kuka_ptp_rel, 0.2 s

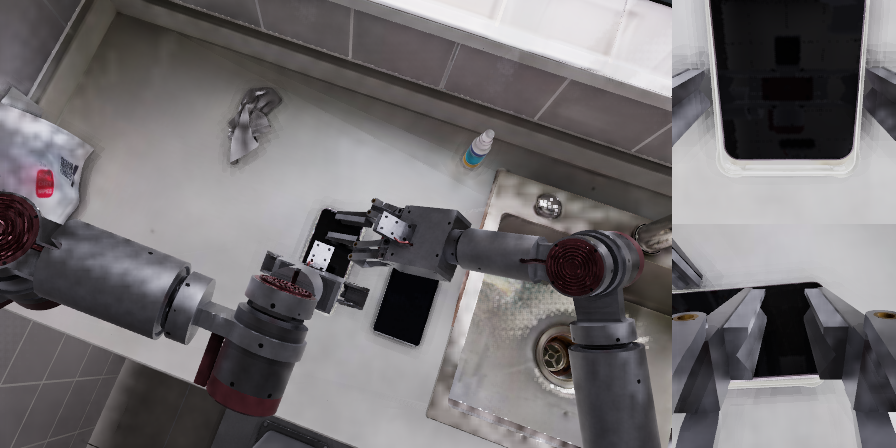R joints 153 -83 -114 -42 70 76 -62, 451 25 45, 2 73 -68, 100 -4 -1, 23. L joints 12 106 -2 -58 -66 85 -91, 376 33 3, 20 1 -98, -1 -100 -1, 81. Camera 275 -32 810, 23 8 -97, 35 -94 0

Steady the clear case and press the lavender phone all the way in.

R: GRIP(23.8)
L: PTP_REL {A1 -0.25, A2 -0.11, A3 0.16, A4 -0.11, A5 -0.19, A6 -0.10, A7 -0.09}
L: GRIP(82.6)
